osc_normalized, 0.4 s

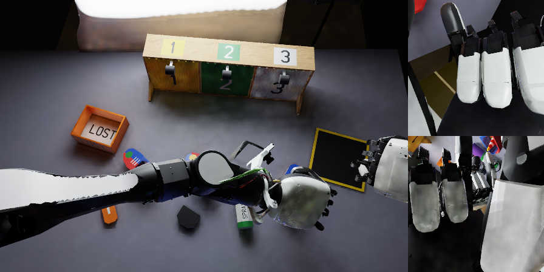R 358 -280 163, 0 0 -100, -38 -93 0, 47, tips 39 107 69, 43 35 75, 22 73 5, 37 71 -9, 48 71 -25. L 336 -118 85, -10 -2 -99, -32 -94 6, 28, tips 45 -98 70, 44 -43 73, 22 -72 11, 34 -72 -3, 47 -70 -18. Camera 173 51 726, 40 1 -92, 2 -100 0

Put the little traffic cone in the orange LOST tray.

[0.000, 0.000, 0.000, 0.000, 0.000, 0.000, 0.05, 0.000, 0.000, 0.000, 0.000, 0.000, 0.000, 0.000, 0.000, 0.000, 0.000, 0.000, 0.000, 0.000, 0.000, 0.000, -0.028, -0.034, -0.096, 0.053, -0.024, -0.053, 0.46, 0.000, 0.000, 0.000, 0.000, 0.000, 0.000, 0.000, 0.000, 0.000, 0.000, 0.000, 0.000, 0.000, 0.000, 0.000]
